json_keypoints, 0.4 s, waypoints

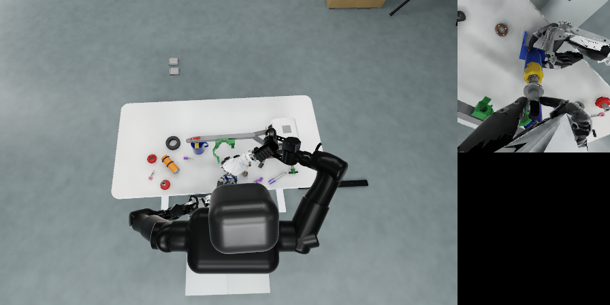R 292 1 203, 19 20 -96, -72 70 1, 15, tips -17 123 197, -18 159 214, -29 117 165, -49 121 160, -70 124 156. L 292 3 77, 94 -24 -23, -25 -97 -3, 32, tips 19 104 206, 21 166 209, 30 114 158, 51 119 153, 72 125 149. Camera 2 26 1207, 35 -1 -94, 0 -100 1
{"right": {"points": [270.0, -23.3, 318.5, 305.0, -11.1, 203.1, 279.9, 13.2, 203.3], "thumb": [-17.3, 123.3, 197.2], "index": [-17.9, 158.8, 214.0], "middle": [-28.7, 117.2, 164.8], "ring": [-49.4, 121.1, 159.9], "little": [-69.8, 124.1, 155.5]}, "left": {"points": [178.9, 32.3, 105.4, 285.3, -21.8, 76.7, 298.5, 28.4, 78.1], "thumb": [19.5, 104.1, 206.3], "index": [21.1, 166.4, 209.2], "middle": [30.1, 114.3, 157.5], "ring": [51.0, 119.3, 153.0], "little": [71.7, 124.6, 148.8]}}

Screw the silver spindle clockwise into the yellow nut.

{"right": {"points": [264.3, -16.7, 318.1, 297.5, -7.6, 202.7, 287.4, 9.6, 202.9]}, "left": {"points": [179.0, 32.6, 105.1, 289.5, -6.1, 77.1, 294.6, 13.2, 77.6], "thumb": [19.4, 103.9, 206.3], "index": [21.1, 165.9, 209.2], "middle": [30.1, 114.3, 157.4]}}
